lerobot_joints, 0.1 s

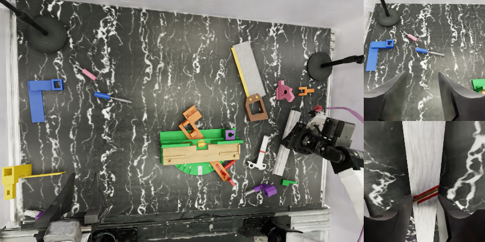R joints -10 109 71 -43 2 5, 339 -365 17, 16 -6 -99, -26 -97 1, 32. L joints -1 45 46 -16 -2 0, 304 303 267, 97 1 -26, 1 -100 0, 43. Camera 458 179 723, -6 -18 -98, 2 -98 18
{"right_j1.pos": -10.4, "right_j2.pos": 108.9, "right_j3.pos": 71.3, "right_j4.pos": -42.9, "right_j5.pos": 1.5, "right_j6.pos": 4.9, "right_grip.pos": 35, "left_j1.pos": -0.9, "left_j2.pos": 45.2, "left_j3.pos": 46.1, "left_j4.pos": -15.9, "left_j5.pos": -1.6, "left_j6.pos": -0.2, "left_grip.pos": 47}

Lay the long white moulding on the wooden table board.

{"right_j1.pos": -8.9, "right_j2.pos": 106.7, "right_j3.pos": 78.0, "right_j4.pos": -51.8, "right_j5.pos": 1.2, "right_j6.pos": 3.6, "right_grip.pos": 0, "left_j1.pos": -0.9, "left_j2.pos": 45.2, "left_j3.pos": 46.1, "left_j4.pos": -15.9, "left_j5.pos": -1.6, "left_j6.pos": -0.2, "left_grip.pos": 48}
